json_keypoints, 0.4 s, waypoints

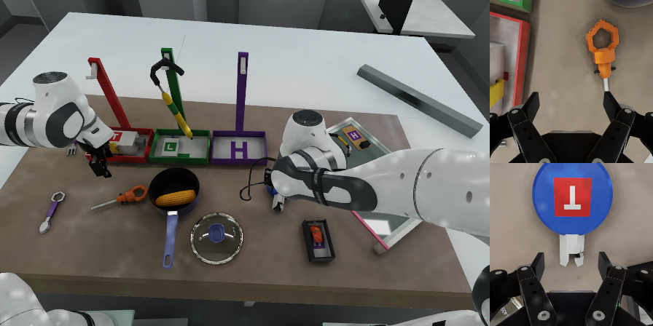R 428 -151 92, -1 0 -100, -17 -99 0, 65. L 469 435 116, -5 -3 -100, -96 -27 6, 84. Camera 5 0 851, 57 -2 -82, 4 -100 5
{"right": {"points": [429.4, -151.3, 211.6, 435.0, -108.7, 91.7, 420.5, -192.9, 91.5]}, "left": {"points": [475.5, 438.7, 235.5, 419.2, 420.5, 118.8, 519.5, 448.9, 112.6]}}

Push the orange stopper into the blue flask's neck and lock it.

{"right": {"points": [428.2, -152.7, 196.9, 435.6, -110.2, 77.0, 421.0, -194.4, 76.7]}, "left": {"points": [457.4, 404.8, 235.7, 406.2, 388.6, 116.4, 505.0, 422.3, 115.1]}}
